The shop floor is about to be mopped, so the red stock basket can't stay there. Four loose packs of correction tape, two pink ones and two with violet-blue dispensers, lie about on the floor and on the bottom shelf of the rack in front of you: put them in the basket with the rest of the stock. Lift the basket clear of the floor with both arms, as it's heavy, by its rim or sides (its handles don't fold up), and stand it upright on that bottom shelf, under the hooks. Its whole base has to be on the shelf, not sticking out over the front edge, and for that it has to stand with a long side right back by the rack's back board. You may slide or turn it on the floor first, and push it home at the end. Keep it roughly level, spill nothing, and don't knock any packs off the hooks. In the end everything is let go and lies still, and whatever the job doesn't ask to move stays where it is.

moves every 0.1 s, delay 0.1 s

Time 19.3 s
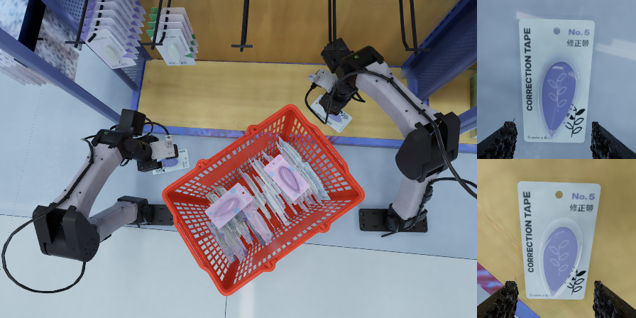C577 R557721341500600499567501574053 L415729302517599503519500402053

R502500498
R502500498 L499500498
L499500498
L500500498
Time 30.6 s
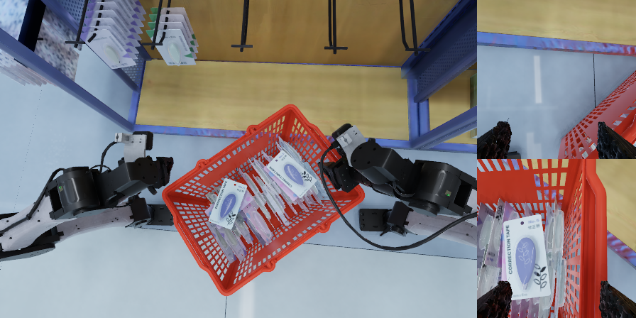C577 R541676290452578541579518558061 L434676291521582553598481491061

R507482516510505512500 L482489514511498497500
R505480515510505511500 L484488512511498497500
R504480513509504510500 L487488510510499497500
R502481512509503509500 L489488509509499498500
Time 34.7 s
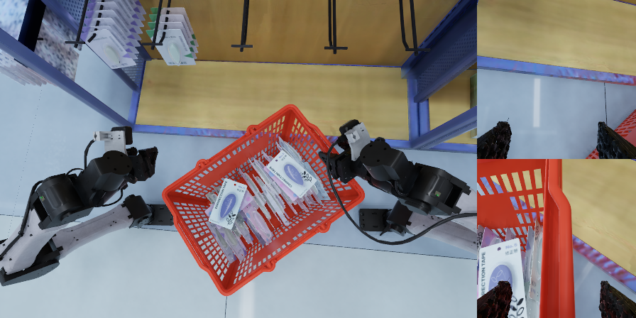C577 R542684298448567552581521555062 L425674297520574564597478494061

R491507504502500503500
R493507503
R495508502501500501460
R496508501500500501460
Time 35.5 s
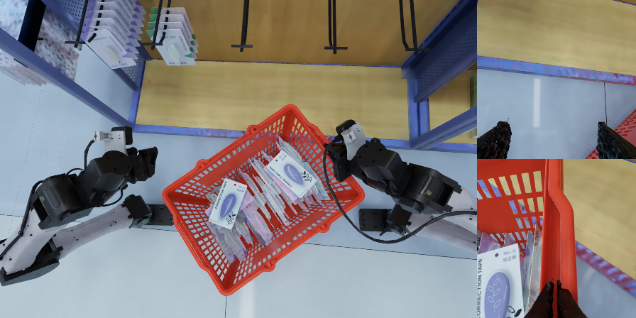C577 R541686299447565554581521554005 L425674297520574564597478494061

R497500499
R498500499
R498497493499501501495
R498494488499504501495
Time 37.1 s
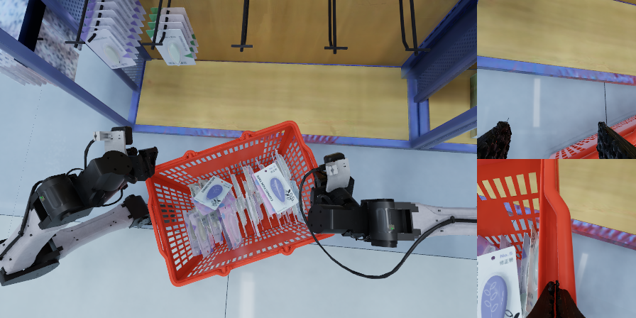C577 R532686283468566568595520525004 L425674297520574564597478494061

R519491517505531501497
R520491520506530500497
R521491523506528500497
R522491524507526499497
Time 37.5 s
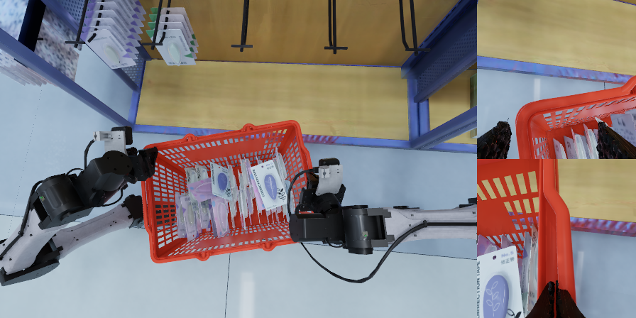C577 R528686282479566572597521509004 L425674297520574564597478494061

R523491524507523498497
R524491524507521498497
R525491524507518497497
R526490523507516497497
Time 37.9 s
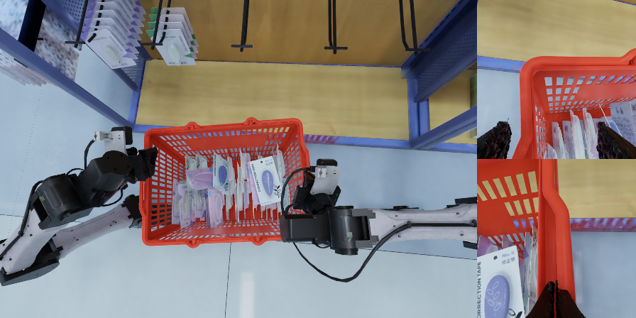C577 R527686282485566573597522500004 L425674297520574564597478494061

R526491523507515497497
R526491523507515497497
R526491523507515497497
R526491522507514496497
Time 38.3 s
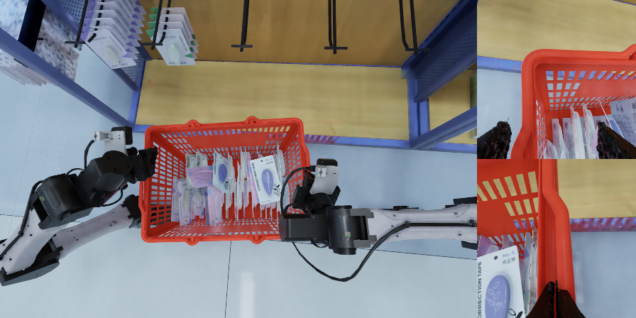C577 R527686283486566574597523498004 L425674297520574564597478494061

R525491520507513496497
R524491518507511496497
R523491516506510496497
R521491513506508496497
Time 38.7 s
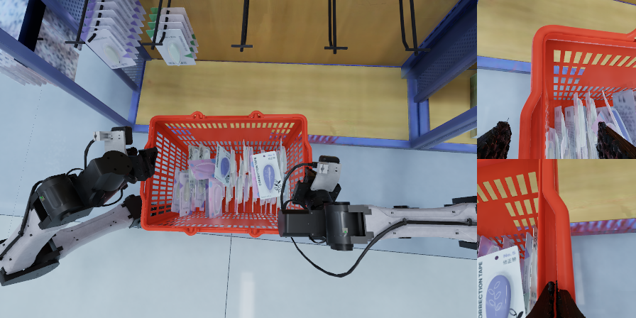C577 R528686285490566574597523493004 L425674297520574564597478494061

R520491512506507496497
R518491510506506495497
R517491509506505495497
R516491508505504495497
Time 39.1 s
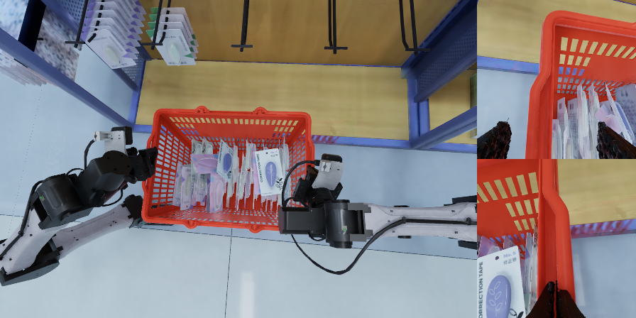C577 R530686286493566575597523488004 L425674297520574564597478494061

R513492507505502495497
R510492505505501496497
R505492502504499497497
R502492501504498498497
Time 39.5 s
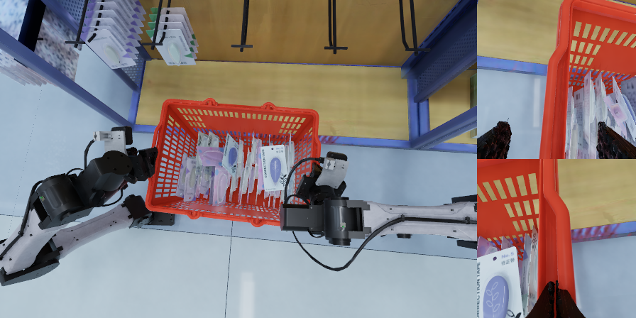C577 R534686288499565576597521484004 L425674297520574564597478494061

R500492501504497499497
R499492501503497499497
R499493501503497499497
R499493501503497499497
R498494500503497500497 L504512502500501500500
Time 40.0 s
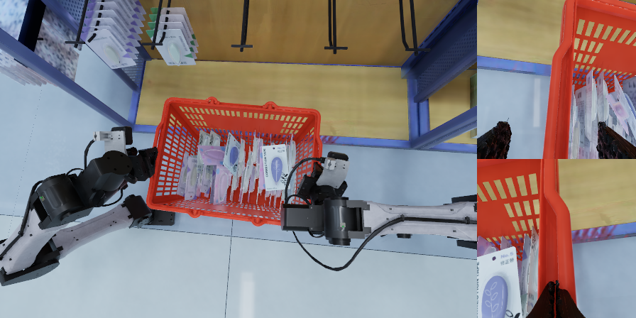C577 R534686288499565576597520484004 L425674297520574564597478494061

R497496499502497501497 L508524504500503500500
R496497498501497501497 L511533506500504500500
R495499497501497501497 L516534509500505500500
R494500496500496502497 L518525510501506498500
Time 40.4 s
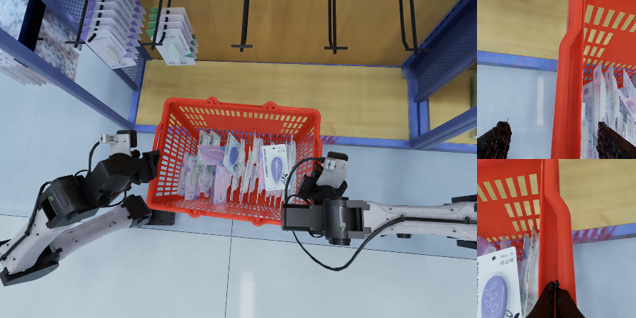C577 R534686288499565576597519485004 L425681296519575563598481493061

R493501495500496502497 L518518510502505496500
R493501495500496502497 L516512508502505496500
R493501495500496502497 L514509507501504496500
R493501496499496502497 L512507506501503496500
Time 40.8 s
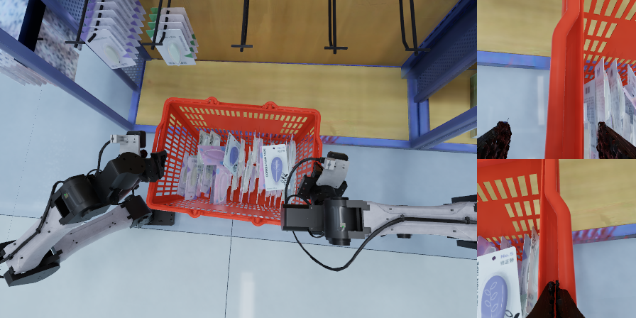C577 R534686288499564576597519485004 L427687298521575563598481490061

R493502496499496502497 L510506505501503497500
R494502496499497502497 L509505503500503497460
R494502497499497502497 L509505503500502498460
R495503497499498502497 L508505503500502498465
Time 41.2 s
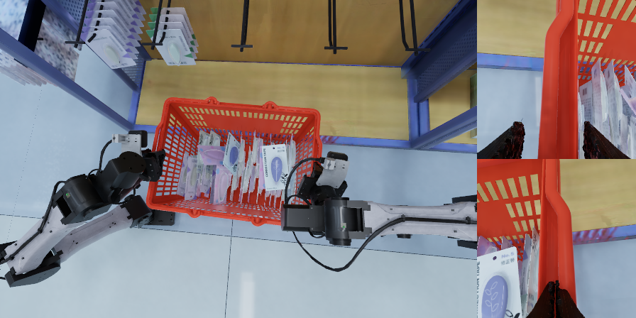C577 R534686288498564577597520486003 L428687298522574563597480489023

R495503497 L508505503500502498484
R496503497 L507504503500502498493
R497503497 L504503502
R497503497 L503501501
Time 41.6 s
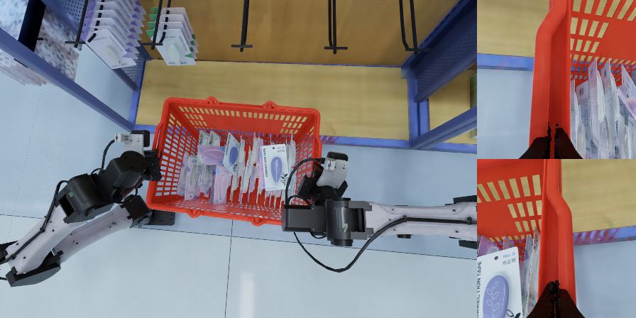C577 R534686288497563577597520487003 L429688299524574563597479488004

R497503497 L502500500
R496495496498497500497 L499491490500498499496
R494486495498494500497 L497483481500496500500
R493472494498493500497 L495468475500494500500
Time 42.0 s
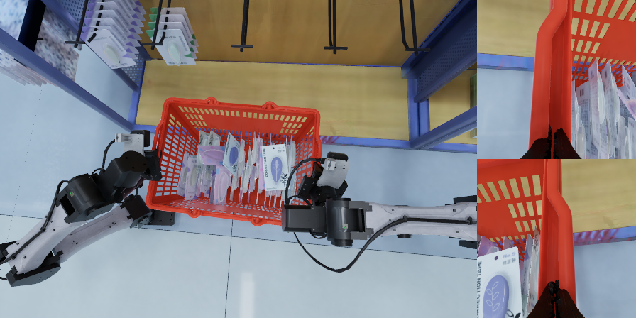C577 R534685287497564577597520488003 L429688297522574563597479490003

R492459495499493501497 L493454476501494499500
R493450501500494501497 L495446489502496499500
R495448507503496500497 L498446502505497498498
R495463507503498500497 L499461507505498499498
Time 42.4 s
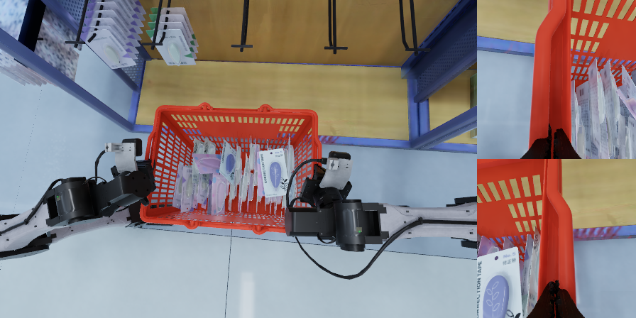C577 R533677285492567574597521492003 L428679290520577561598479494003

R495478506503499499497 L499475507505499500498
R493488504 L498483506505499500498
R492491504 L497485505505499501498
R492491504 L497485505505499501498
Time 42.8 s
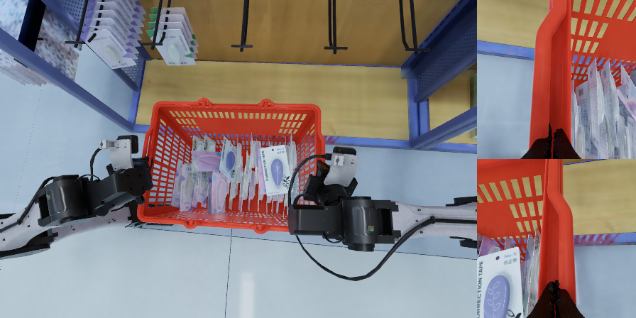C577 R533672286491566574598521493003 L429675290521577561597478495003

R492491504 L497485506505499501498
R493492504 L497487506505499500498
R495494504 L500490506505499500498
R497495504 L502492506505500500498
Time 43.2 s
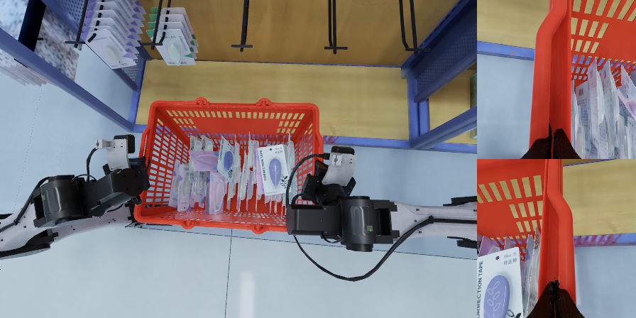C577 R532671286491566574598521493003 L427673290520577561598479495003

R497495503 L501492507505500500498
R497496511 L502492514505499500498
R498496519 L503492522505500500498
R504496529 L510492533505500500498
R511497535 L518493540505501499498
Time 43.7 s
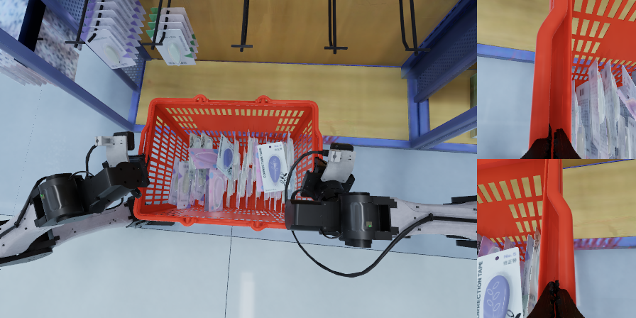C577 R531670289491566575598521493003 L427673293519577561598479496003

R524499534 L532494541504503499498
R534499530 L542495540504504497498
R533498523 L540494533505504497498
R531498520501498502497 L539493530505503497498
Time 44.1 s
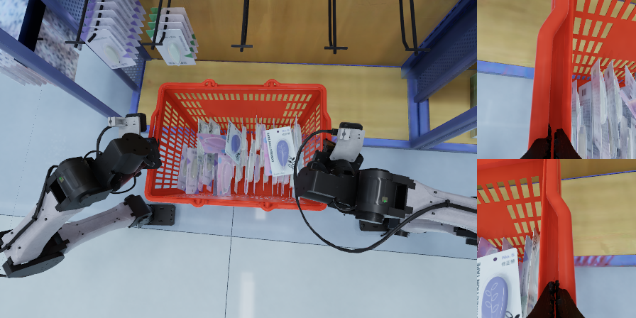C577 R542670300494566575598518491003 L437674305518577561598480496003

R529500519501498503497 L537492527505503499498
R523501517501497504497 L531492523505503500498
R525501517501497504497 L532492523505502500498
R526501518501497504497 L534492522505502500498
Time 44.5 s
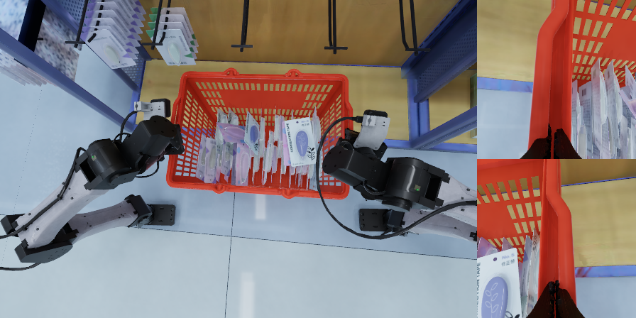C577 R553671306497566575598517489003 L449676313520577560598479495003

R524501516501496504497 L531491520505502500498
R525500517502496504497 L532491520505501500498
R525500518502496505497 L532490521505501500498
R521499518502495505497 L529488519505501501498
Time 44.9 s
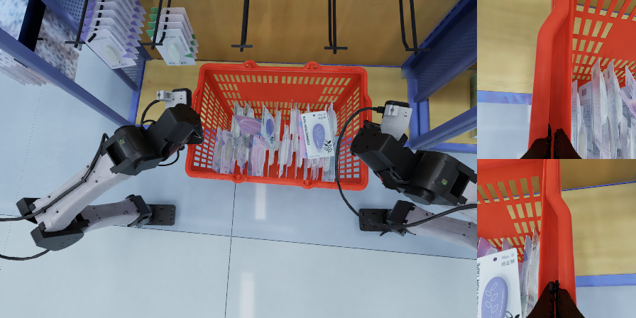C577 R565672311498567574598517488003 L461677319521578559597479493003

R522498520502495505497 L529487521506501501498
R521496523503495505497 L528485523506500501498
R518496523503494506497 L525484522507500501498
R515496528504494506497 L523484527507500501498
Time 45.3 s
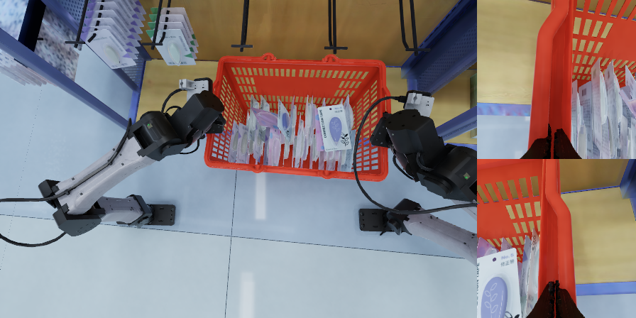C577 R577673316500569573598515485004 L473679326522579558597478493003

R513495533505493507497 L520483531508500501498
R509495533505493508497 L516483531507500502498
R500498540506492508497 L508487537507500502498
R491501548506492508497 L499490543507500502498
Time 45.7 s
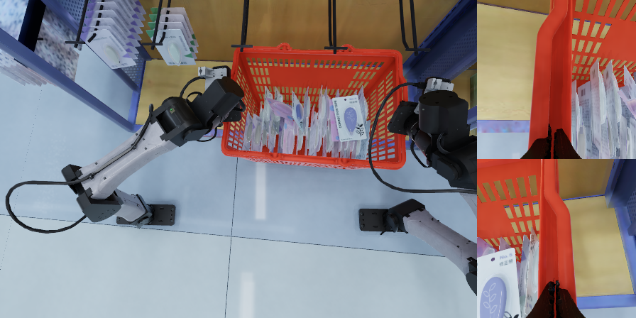C577 R586673322501569572598515484004 L481679332523578558597477492003

R485502549506492508497 L494492543507499502498
R485502550506493508497 L494496545506499502498
R488501547506493508497 L496499544506499502498
R489497535506494508496 L498500533505499501498
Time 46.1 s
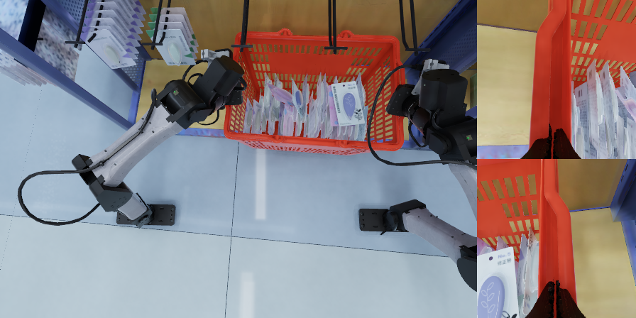C577 R586676335500569572598516485004 L482678344523577560597478491003

R489498532505494508497 L498500530504499501498
R488498529504494508497 L498501527503499501498
R488498525504494508496 L498501522
R488498523504493508496 L497501520
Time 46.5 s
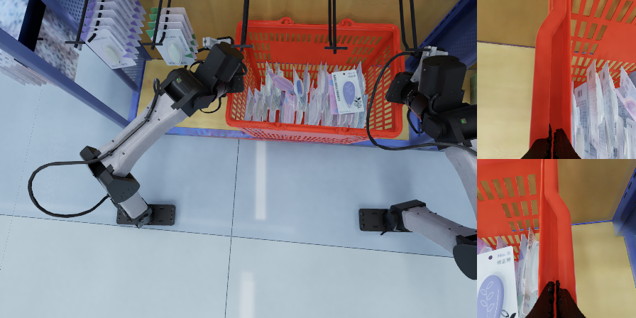C577 R587676343500568574598515486004 L483679352523576561597478490003

R488498521503493508496 L497500519
R488498521503493508496 L497500518
R487498520503493508496 L496500517
R486501515503493508496 L496503512
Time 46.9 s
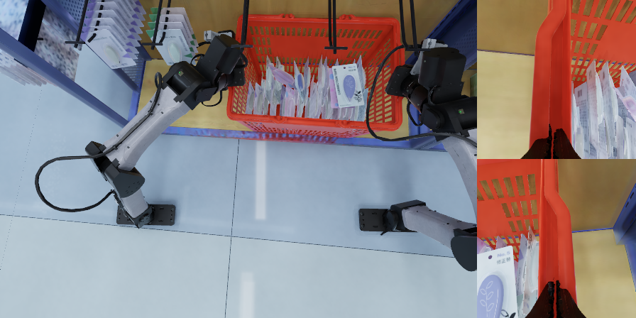C577 R588677347500567574598515486004 L483679356523575561597478490003

R486503514503494509496 L495506512
R486505513503494509496 L495507512
R486508513503494509496 L495510512
R485510513503494509496 L495513512
R485512513503494509496 L495515512
R486512513503494509496 L495515512
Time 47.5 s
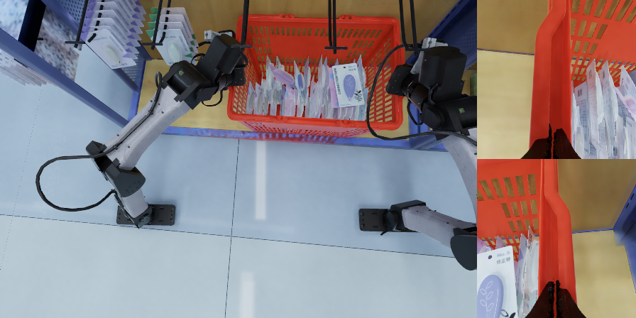C577 R588677347500567574598515486004 L484679356523575562597478490003

R486512512502494509496 L495514512
R486512512502494509496 L495514512
R486512511502494509496 L495514512
R486511511502494509496 L495514512
R486512511502494509496 L495514512
R486511511502494509496 L495514512
R486512511502494509496 L495514512
R486512511502494509536 L495514512501499502538
